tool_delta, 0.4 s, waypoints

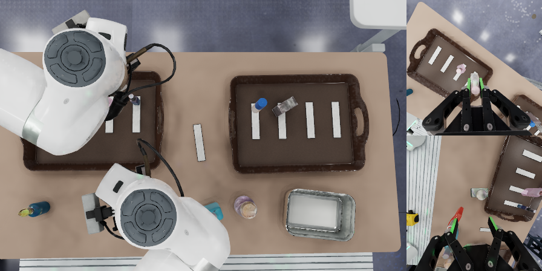R -111 701 -74, -20 98 -5, -25 0 97, 84. L -190 670 201, -16 96 22, 81 1 58, 25. Camera 854, 3 99 10, 100 -3 0

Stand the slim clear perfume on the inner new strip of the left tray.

R565528524500506500499 L543418512503500489475
